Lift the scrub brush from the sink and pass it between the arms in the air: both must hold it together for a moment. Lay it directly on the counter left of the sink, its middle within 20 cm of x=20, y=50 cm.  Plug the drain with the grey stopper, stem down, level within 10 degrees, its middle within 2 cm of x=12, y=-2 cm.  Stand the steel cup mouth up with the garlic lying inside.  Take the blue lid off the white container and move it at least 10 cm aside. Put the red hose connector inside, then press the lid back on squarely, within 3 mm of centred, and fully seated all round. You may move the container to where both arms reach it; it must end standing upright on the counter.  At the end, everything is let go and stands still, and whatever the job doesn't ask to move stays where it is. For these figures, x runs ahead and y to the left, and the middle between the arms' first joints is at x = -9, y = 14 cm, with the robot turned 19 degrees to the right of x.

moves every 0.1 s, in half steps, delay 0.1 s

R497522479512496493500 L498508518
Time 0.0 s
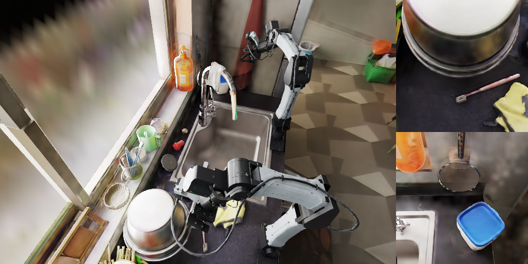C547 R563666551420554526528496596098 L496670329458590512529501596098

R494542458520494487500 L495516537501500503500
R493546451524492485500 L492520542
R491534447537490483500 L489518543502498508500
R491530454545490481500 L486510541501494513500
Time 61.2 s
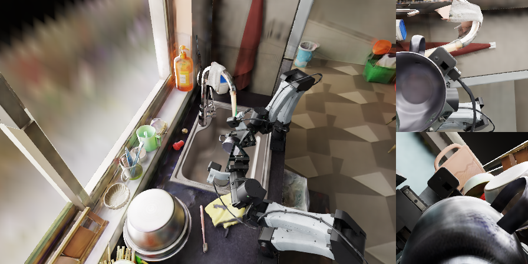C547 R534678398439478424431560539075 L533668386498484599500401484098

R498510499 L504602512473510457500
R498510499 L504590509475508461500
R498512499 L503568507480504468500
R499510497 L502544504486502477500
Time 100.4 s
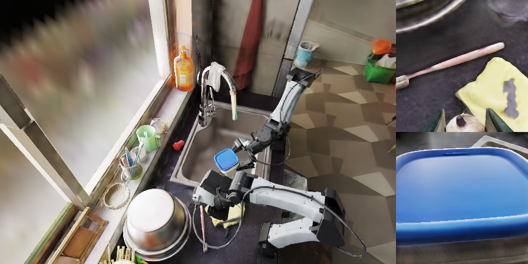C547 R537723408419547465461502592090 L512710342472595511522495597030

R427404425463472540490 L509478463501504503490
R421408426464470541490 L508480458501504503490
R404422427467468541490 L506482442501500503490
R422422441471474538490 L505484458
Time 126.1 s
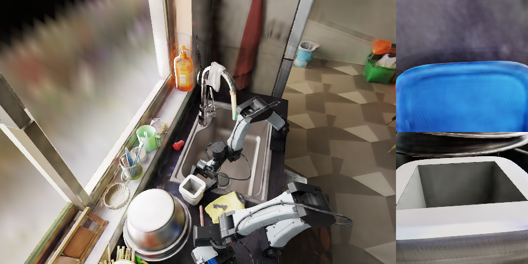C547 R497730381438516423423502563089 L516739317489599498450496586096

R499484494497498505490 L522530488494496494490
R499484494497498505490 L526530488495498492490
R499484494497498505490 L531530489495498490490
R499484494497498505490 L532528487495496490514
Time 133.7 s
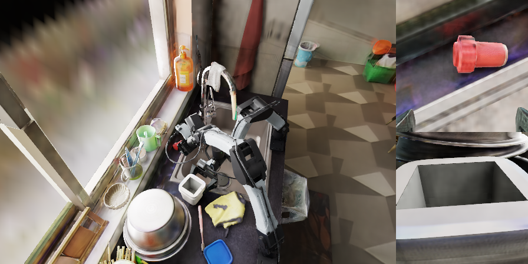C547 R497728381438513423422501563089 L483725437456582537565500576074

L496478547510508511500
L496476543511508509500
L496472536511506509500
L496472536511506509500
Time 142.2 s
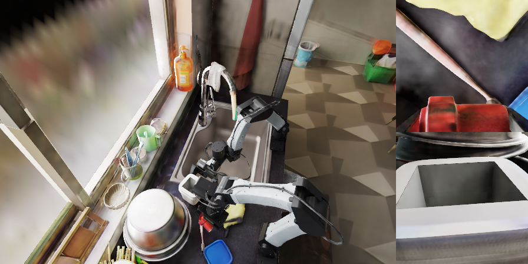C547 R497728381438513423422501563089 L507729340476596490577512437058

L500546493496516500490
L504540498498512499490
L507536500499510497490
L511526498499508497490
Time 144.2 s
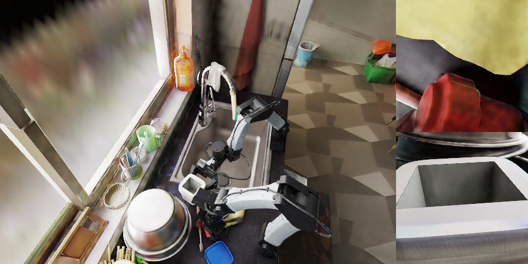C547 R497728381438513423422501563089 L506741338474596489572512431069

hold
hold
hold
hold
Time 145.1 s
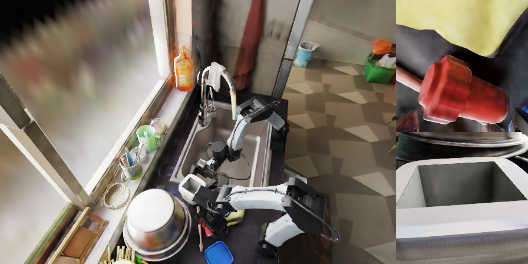C547 R497728381438513423422501563089 L508733338474596492573515434069

L521472492525464497500
L520480494533458497500
L522486495537456498500
L524490496537456498485
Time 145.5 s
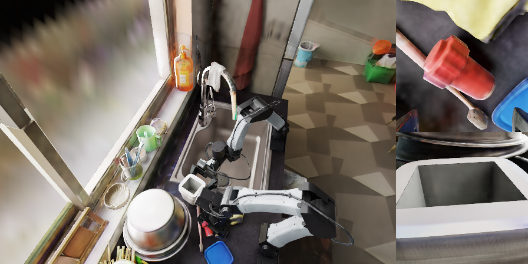C547 R497728381438513423422501563089 L510729336474597500583522449069

L526492500538456496485
L524492503540456497492
L522492502542456498500
L522490502540456500500
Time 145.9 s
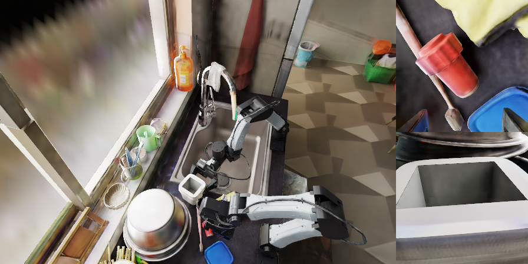C547 R497728381438513423422501563089 L515728334474596511592528473055

L521490504540456500500
L516490505542458498500
L513492506543458496500
L507492504543458496500
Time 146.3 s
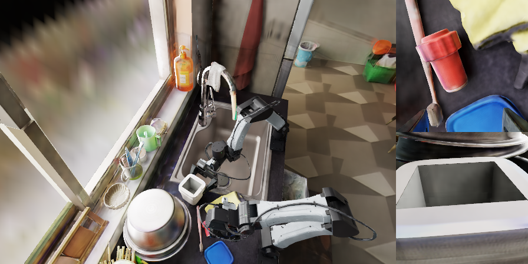C547 R497728381438513423422501563089 L518727332470593522595530499055

L501492506543458496500
L496492507543458496500
L493492507543460496500
L491492506543460499500
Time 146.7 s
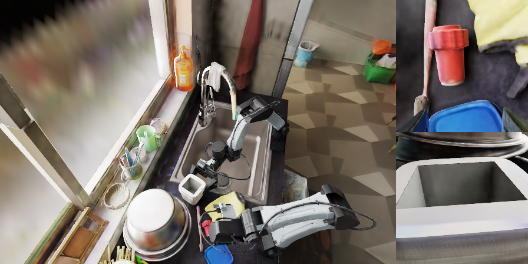C547 R497728381438513423422501563089 L519727331468589532593525526055

L488490504542458501500
L483486504541458502500
L482484503543460504500
L480484502542460505500
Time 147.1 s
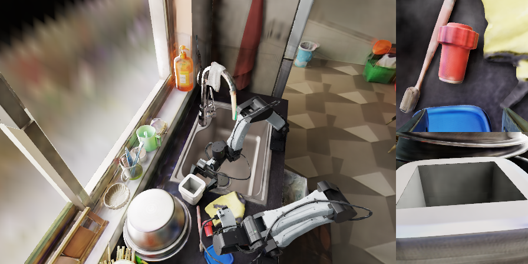C547 R497728381438513423422501563089 L519727330461583540584514552055

L480486502542458505500
L480484502542460505500
L479484499540458504500
L479484499530472505500
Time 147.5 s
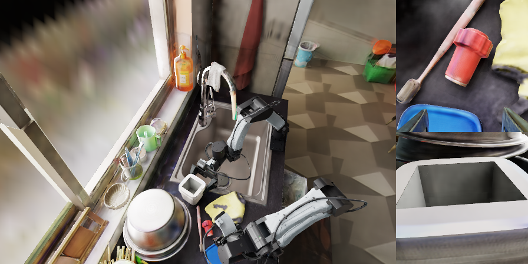C547 R497728381438513423422501563089 L519727329454576545572503569055

L482484503520484506500
L483484504512494508500
L485488502507496507500
L486490500506498506500
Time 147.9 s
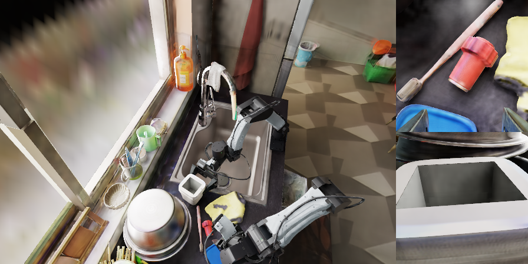C547 R497728381438513423422501563089 L518726329451573547568498573055

L487492499503498507500
L488492500503498507500
L493494500
hold
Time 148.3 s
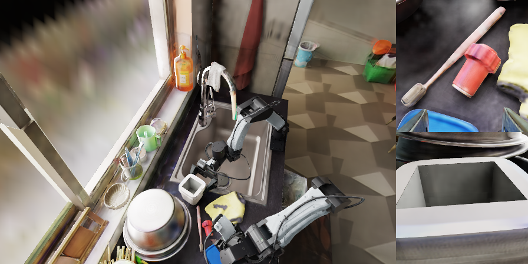C547 R497728381438513423422501563089 L517725329448571548567499574055

hold
hold
hold
L496508502500516500487
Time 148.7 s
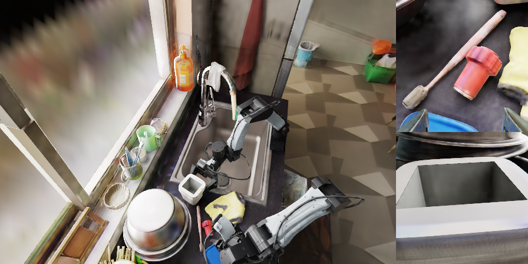C547 R497728381438513423422501563089 L516725329448571548567499574052

L492516505503532502487
L487520506505548503493
L480514506504556509500
L475504506502558520500
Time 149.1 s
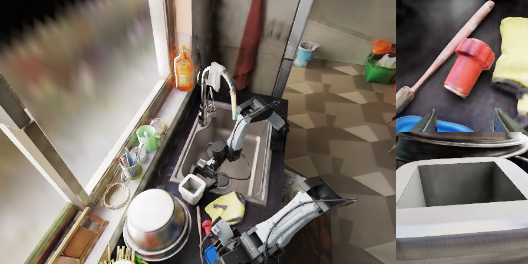C547 R497728381438513423422501563089 L516731330461570559577490563042

L480500506500554522500
L486500508500546519500
L494502510503542514500
L497502512504540509500
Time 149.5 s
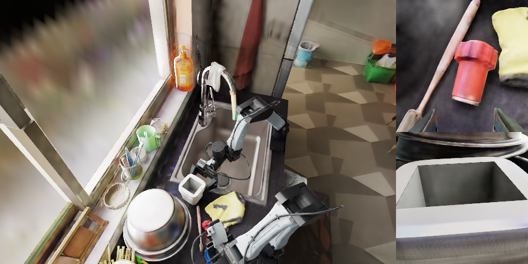C547 R497728381438513423422501563089 L512732330470567568591498542042

L499506513506540506500
L501502513505532503500
L506498513506526502500
L510496514504522500500
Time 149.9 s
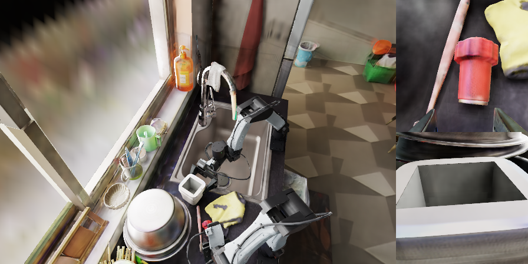C547 R497728381438513423422501563089 L511734330476566572595501530042

L510494514506518499500
L510494514505512496500
L511494512505508496500
L510494511504508493500
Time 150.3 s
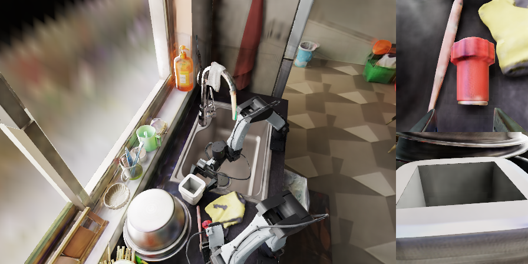C547 R497728381438513423422501563089 L511734330478565573596503526042

L510494511504506493500
L508494510504506493500
L507496507503502495500
L505498503
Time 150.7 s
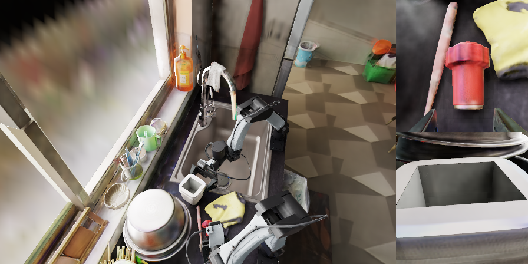C547 R497728381438513423422501563089 L512733331482565574597500524042

hold
hold
hold
hold
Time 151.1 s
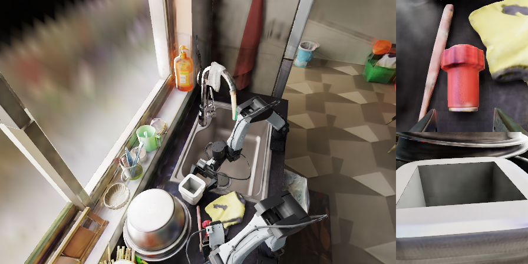C547 R497728381438513423422501563089 L512733332483564574597499523042

hold
L496506507
L494514513
L493520519
L495526523
L496528521
L494526517
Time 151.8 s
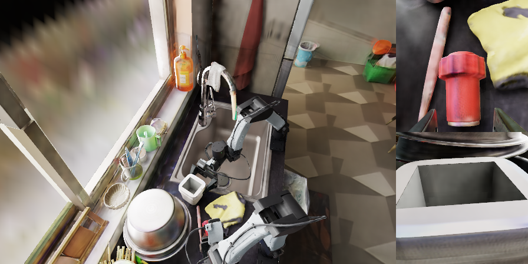C547 R497728381438513423422501563089 L512736336484564575598499522042

L494520510
L493518507
L495518508
L496520510
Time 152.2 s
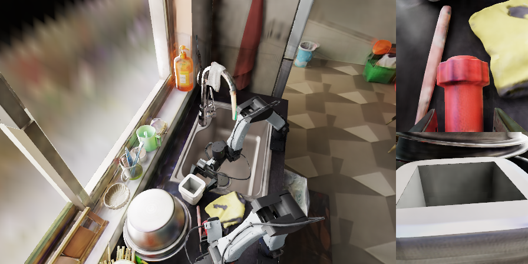C547 R497728381438513423422501563089 L511738337483565575597499523042

L499520509
L497520508
L497518508
L498514506
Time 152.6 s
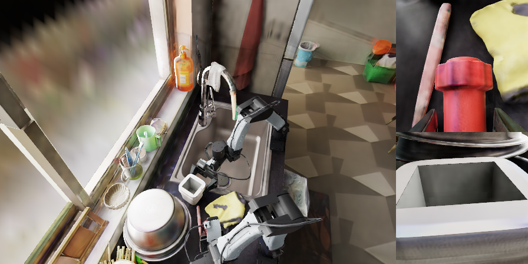C547 R497728381438513423422501563089 L510740338483565575597499523042

L501510503
L500508500
L502508501
L503508502500498500460
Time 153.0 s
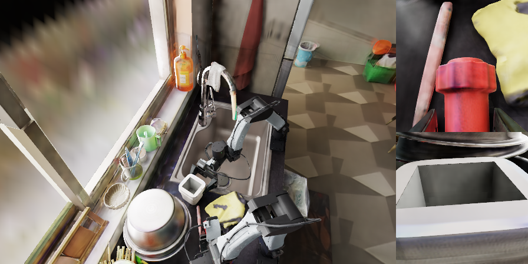C547 R497728381438513423422501563089 L510740339483564574597500523039

L503506502500498500460
L502506501500498500466
L503506499498500499466
L504506498498500499466
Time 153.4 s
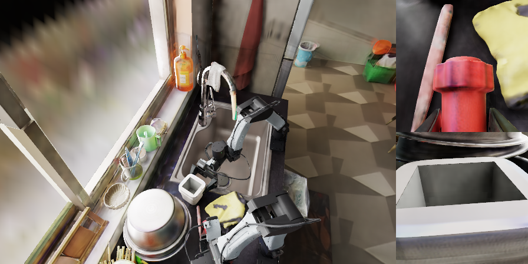C547 R497728381438513423422501563089 L510740339482563575597500524036

L502506497
L504506498
L504506498
L502506497
L502506497
L502506497
L502506497
L502506497
L504490493
L504474490
L505458489
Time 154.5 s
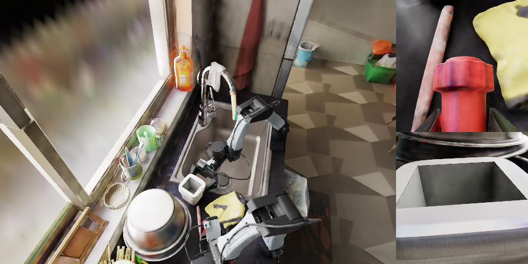C547 R497728381438513423422501563089 L511740339482563576597499524036

L501442487
L496430488495498504490
L496426491495496504490
L503426499492490502490
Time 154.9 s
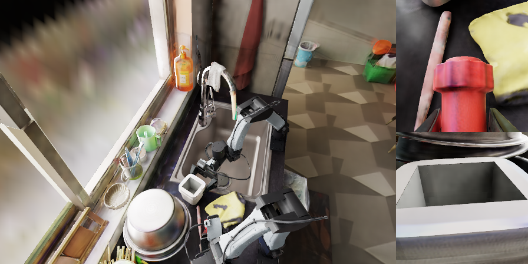C547 R497728381438513423422501563089 L511733338482566573597500524036

L502426504488484500490
L504426509483478501490
L503426514481474500490
R500494500509502508490 L505430515481470497490
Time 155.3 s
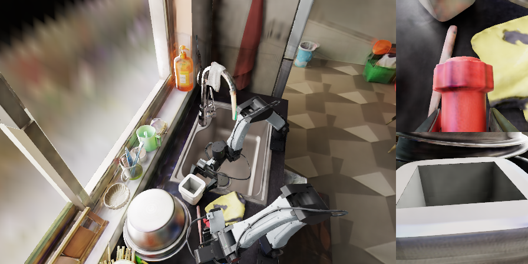C547 R497728381438513423422501563089 L512723339474572564595507531036

R502488501518504516490 L506432513480466494490
R501484503529506525490 L501434513480464494490
R500480504535508534490 L495430511479462496490
R503478502539508539490 L486434517484462495490
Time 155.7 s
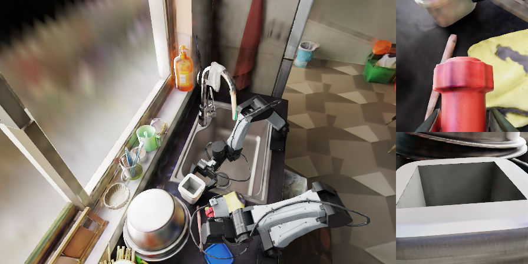C547 R496726382434515426425484564089 L515715344470580552591508540036

R506484502542508539490 L482440524491460492490
R505488503545508538490 L476450534499458490490
R504488505545510538490 L471454541505456489490
R501490506534508529490 L470460528507464493490
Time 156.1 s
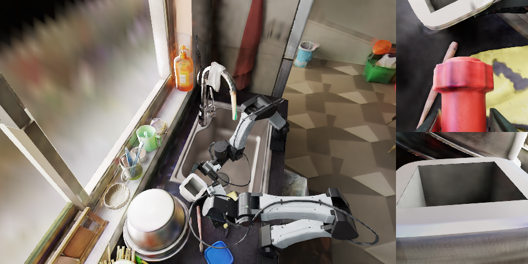C547 R496725381430516430431461561089 L515712349472584545586502550036

R503490507531508527490 L464458527509466496490
R503490507527506524490 L463454529511470502490
R504488505525506523490 L463452536511474505490
R503486502520506520490 L465452532512480508490
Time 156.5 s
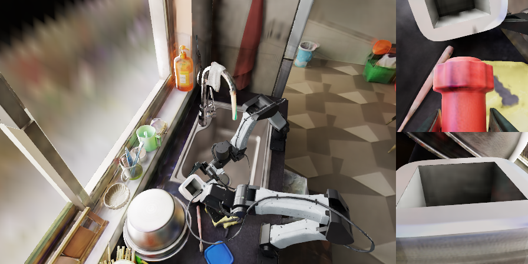C547 R496725382426517435439443555089 L513711354474587542578493562036

R503486502517504518490 L464454527512482508490
R505486503515504514490 L465454525511484509490
R505486503513504513490 L467454526510486511490
R505484503511504512490 L468454527510488511490
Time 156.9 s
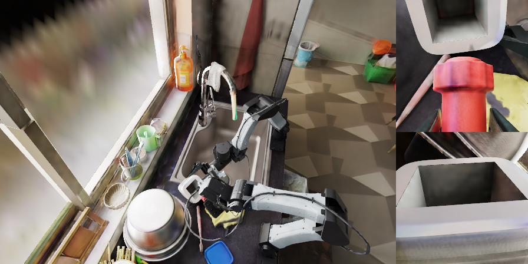C547 R496724382424517437443436551089 L512710357474587542574490567036

R504484500511502512490 L468454525511488512490
R504484500511502512490 L468454525511488512490
R504486500506502509490 L469456518510490514490
R507486500503502507490 L471458515509494515490
